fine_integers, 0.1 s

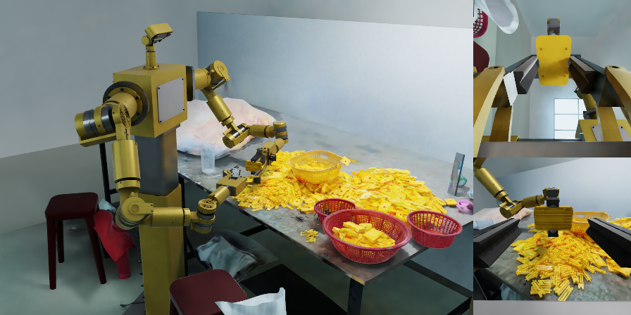R 394 -23 184, 8 100 0, 100 -8 0, 90. L 397 25 183, -7 -100 -1, 0 -1 100, 46. Camera 940 -1675 873, -32 88 -34, 94 34 0
39401,-2330,18421,-12676,-11705,-12625,9038,39745,2514,18261,15773,-528,-547,4560

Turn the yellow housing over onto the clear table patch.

39581,-1453,18332,-12554,-11663,-12599,9038,39744,2504,18275,15752,-498,-560,4022
